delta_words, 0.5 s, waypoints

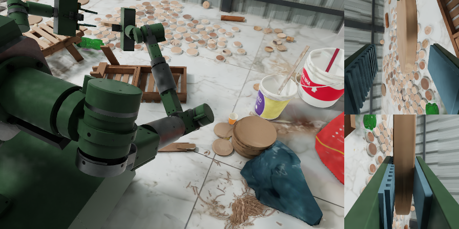R -216 556 999, -36 36 86, 10 -90 41, 13. L -330 521 991, 68 47 56, -18 85 -49, 45. Camera 910, 0 75 66, 100 0 0

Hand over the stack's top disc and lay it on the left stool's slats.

R right 0 tipaway 0 close 13 L right 36 down 37 away 27 tipaway 5 ccw 1 tipright 5 close 8
